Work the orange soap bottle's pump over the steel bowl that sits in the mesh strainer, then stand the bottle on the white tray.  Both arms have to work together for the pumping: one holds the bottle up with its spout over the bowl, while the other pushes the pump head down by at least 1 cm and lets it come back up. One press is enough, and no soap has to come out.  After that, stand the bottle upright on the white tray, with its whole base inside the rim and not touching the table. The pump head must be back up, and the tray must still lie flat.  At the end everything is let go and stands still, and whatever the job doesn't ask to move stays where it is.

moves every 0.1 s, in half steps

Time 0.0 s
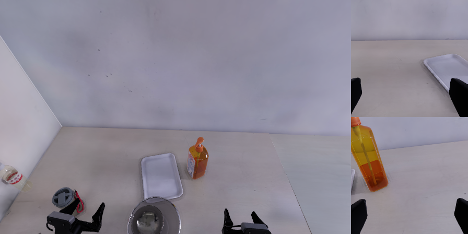C545 R557681306503530595599512493100 L416677314521524595598493480100

R511492512502504494500
R519484525503506486500
R518474551507502476500
R513466571511496467500
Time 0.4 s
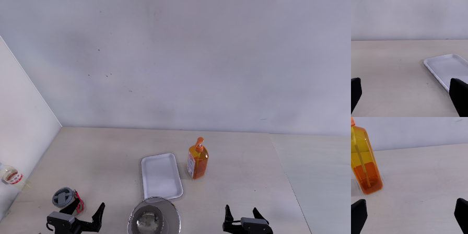C545 R559679311507530595599506491100 L416677314521524595598493480100

R507464572511492469500
R487470573511484475500
R469478575509474482500
R461482574509470486500
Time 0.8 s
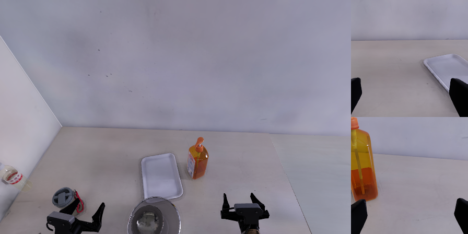C545 R558677322503527596600492499100 L416677314521524595598493480100

R447488572508464494500
R439496571504460500500
R447500558502466502500
R452502550502470506500
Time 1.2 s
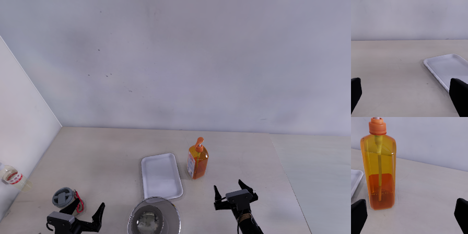C545 R549678332484527595598491519100 L416677314521524595598493480100

R458508544500472508500
R462508540500474508500
R467506532500478508500
R473504523500482506500
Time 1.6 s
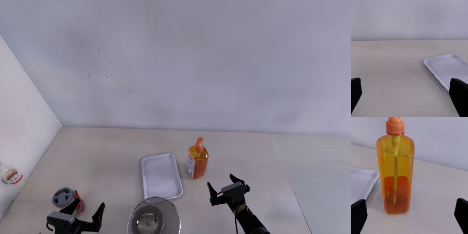C545 R543680337470528591595496532100 L416677314521524595598493480100

R479504519500486508500
R483506517500486506500
R485506515500488506500
R487502513500490504500
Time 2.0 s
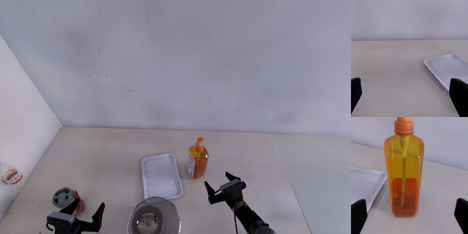C545 R540681340463528589592499539100 L416677314521524595598493480100

R488502511500490506500
R488504511500490506500
R488504511500492506500
R492502508500494504500
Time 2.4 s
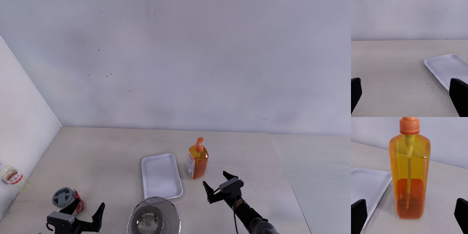C545 R539682341459527587590501543100 L416677314521524595598493480100

R496498506
R498498504
hold
R500498504
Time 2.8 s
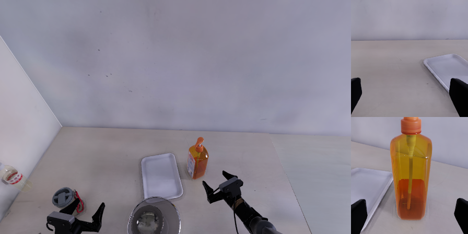C545 R538682341458527586590502544100 L416677314521524595598493480100

R500498504
hold
hold
hold
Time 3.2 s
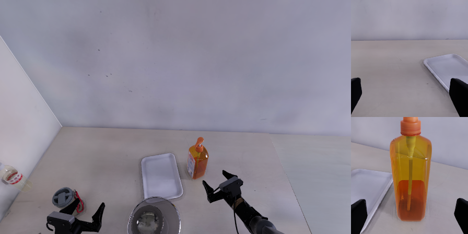C545 R538682341457527586590502544100 L416677314521524595598493480100

hold
hold
R489508521
R478516541500502500500
R469522561502504498500
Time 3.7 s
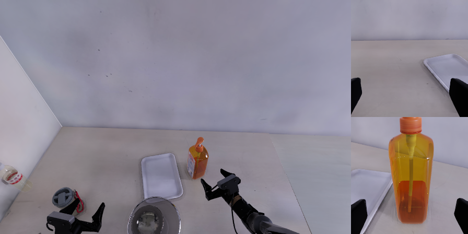C545 R536684345457527586590503544100 L416677314521524595598493480100

R467524572502508498500
R471522569502508498500
R469522571502506498500
R469522569
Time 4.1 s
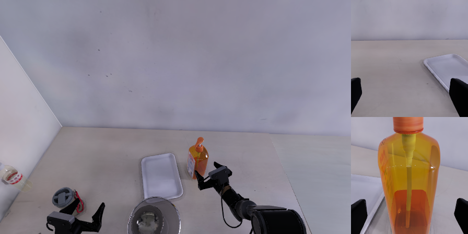C545 R532688356459527587591503541100 L416677314521524595598493480100

R471520563
R480516545
R484516535
R485516531
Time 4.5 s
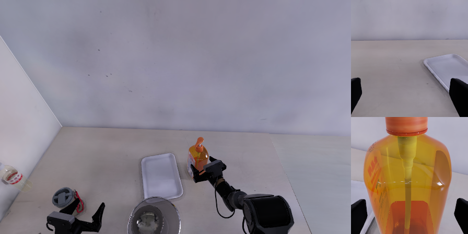C545 R527690365460526588591502541100 L416677314521524595598493480100

R485514529
R489512525
R491510518
R491510514
